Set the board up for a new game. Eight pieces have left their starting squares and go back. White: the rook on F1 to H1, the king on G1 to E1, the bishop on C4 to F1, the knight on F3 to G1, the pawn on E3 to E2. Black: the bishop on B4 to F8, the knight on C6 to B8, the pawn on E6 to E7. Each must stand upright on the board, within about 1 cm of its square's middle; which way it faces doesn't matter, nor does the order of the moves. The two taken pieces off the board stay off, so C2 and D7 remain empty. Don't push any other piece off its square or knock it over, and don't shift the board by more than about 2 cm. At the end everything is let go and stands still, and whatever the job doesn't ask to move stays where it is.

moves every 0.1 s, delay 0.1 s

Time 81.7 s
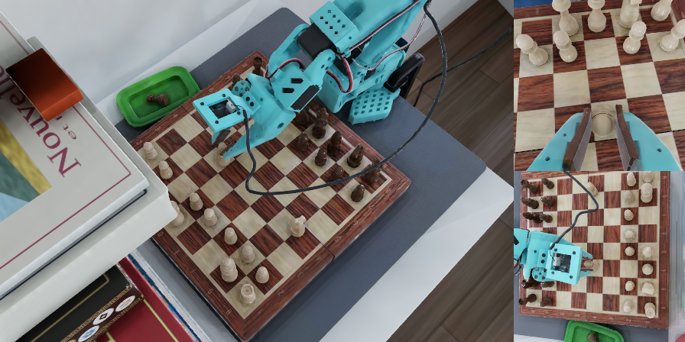C564 R487627320436563456443500582012

R499500501499501500489
R500500501500501499489
hold
R499490490500496500490
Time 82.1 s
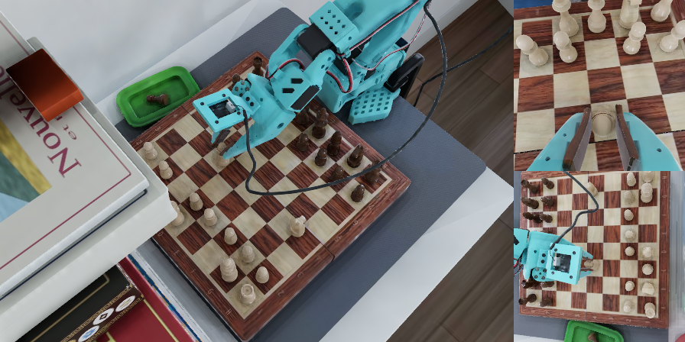C564 R487627319436563456443500582012

R500481479500491501490
R498472466499488501490
R497470457500486500490
R496481452499486500490
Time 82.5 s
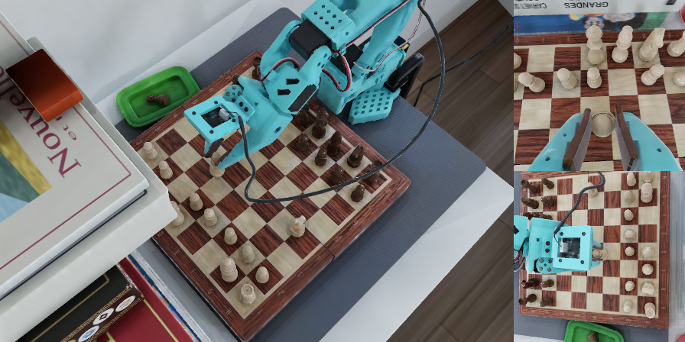C564 R485617308443563448432499573012

R496495450499487501490
R497508456500489500490
R497514462500492500490
R500520477500495499490
